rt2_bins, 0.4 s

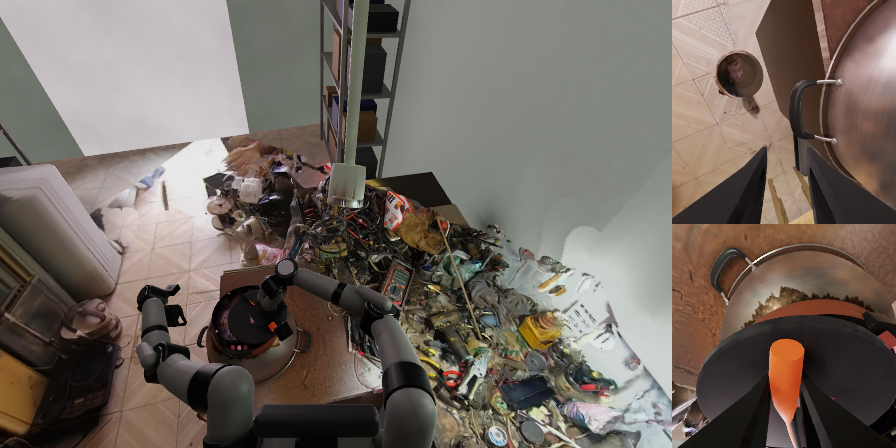R 385 169 233, 8 7 -99, -62 78 0, 21. L 447 509 102, 15 -30 -94, -9 -95 28, 30. Camera -128 -4 1200, 70 -4 -71, -2 -100 3

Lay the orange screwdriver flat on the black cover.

0 128 129 128 126 128 128 150 128 128 128 128 128 128 169
